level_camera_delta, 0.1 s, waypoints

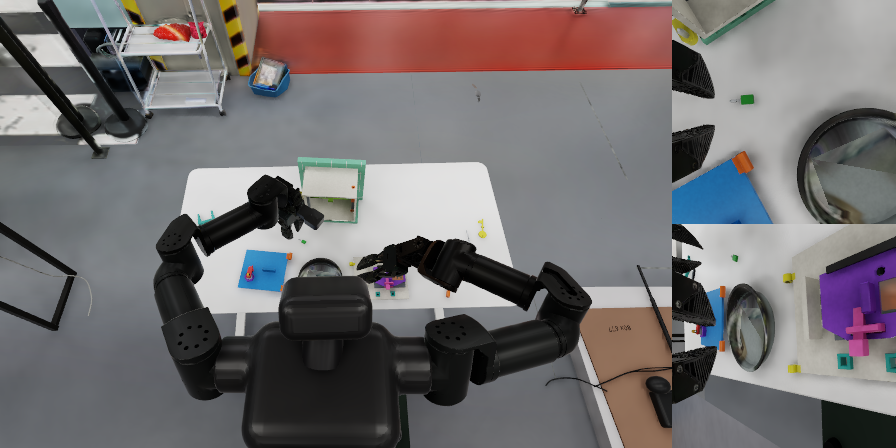R 63 1128 457, -71 70 2, -4 0 -100, 20. L -154 1184 627, 1 100 -2, -58 -1 -82, 26. Camera 1256, -1 87 49, 100 1 0

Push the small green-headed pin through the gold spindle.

R500500500500499500501 L510502508502492502501
